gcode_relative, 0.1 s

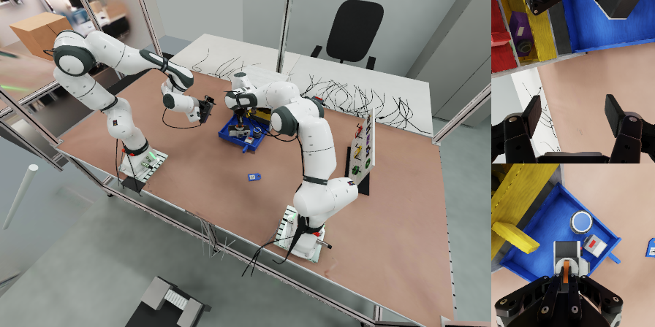R 433 62 113, -4 1 -100, -82 -57 3, 12. L 385 226 224, 76 -14 -64, -60 22 -76, 69. Camera -466 -403 1069, 53 25 -81, 43 -90 0

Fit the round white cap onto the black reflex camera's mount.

T1 G91 G1 X0.2 Y0.0 Z-0.6 A0.0 B0.0 C0.0 S0.0
T2 G91 G1 X2.2 Y1.6 Z0.9 A0.2 B0.5 C0.0 S68.4
